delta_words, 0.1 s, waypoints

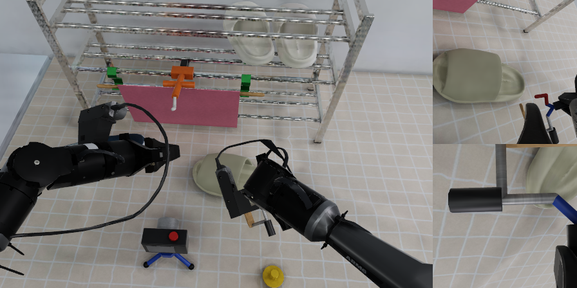R 121 615 314, 22 89 41, -31 -34 89, 15. L -92 484 327, 68 55 49, 73 -59 -35, 40. Camera 764, 0 81 58, 100 0 0

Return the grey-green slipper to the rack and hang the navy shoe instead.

R left 1 down 8 near 51 tipnear 8 cw 29 tipleft 26 close 15 L right 2 up 4 away 2 tipaway 0 close 1
